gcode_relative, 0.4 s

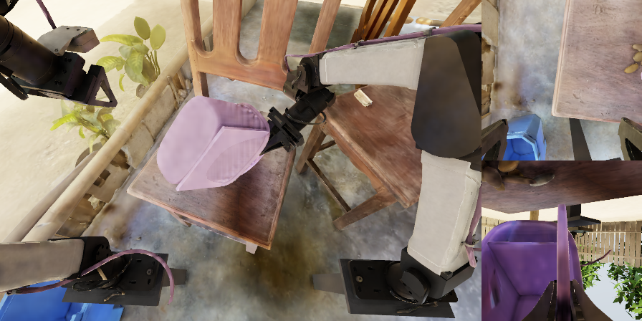R 267 -19 631, -50 73 -47, -80 -60 -7, 8. L 284 318 774, 33 -7 -94, -21 -98 0, 80. Camera -5 16 1034, 51 3 -86, 3 -100 -2

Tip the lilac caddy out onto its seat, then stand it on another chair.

T1 G91 G1 X20.0 Y-92.8 Z41.9 A-9.1 B-26.5 C1.7 S0.0
T2 G91 G1 X0.0 Y0.0 Z0.0 A0.0 B0.0 C0.0 S80.4
